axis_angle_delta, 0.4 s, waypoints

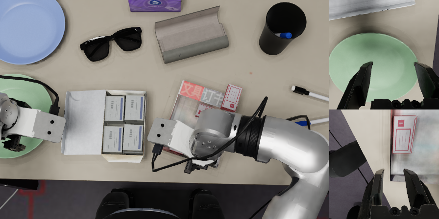R 209 -77 57, -1 -1 -100, 95 -31 0, 27. L 247 272 79, -1 0 -100, -99 17 1, 57. Camera 94 -10 905, 24 1 -97, 3 -100 0

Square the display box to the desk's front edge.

right position: -0.5 0.1 -3.7; rotation: 0.34 -0.26 0.90 1.3; gripper: 2.6
left position: 0.0 0.0 0.0; gripper: 5.7
